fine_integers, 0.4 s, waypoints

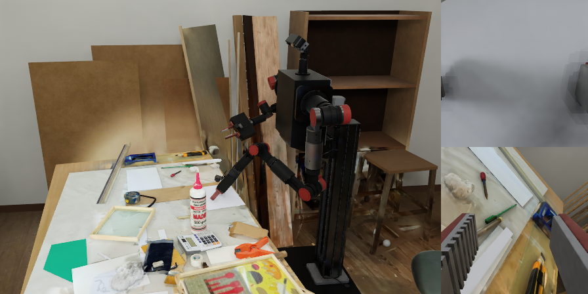R 319 -292 165, 90 35 -24, 42 -62 66, 38. L 413 138 21, 54 -25 -80, -41 -91 1, 70. Camera 570 1776 849, -10 -93 -34, -99 11 0
31944,-29155,16514,19472,12314,17748,3772,41263,13771,2096,27927,-5931,9203,7000

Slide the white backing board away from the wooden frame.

31935,-29139,16506,19472,12321,17747,3824,39007,13472,1990,27971,-6043,9077,7000
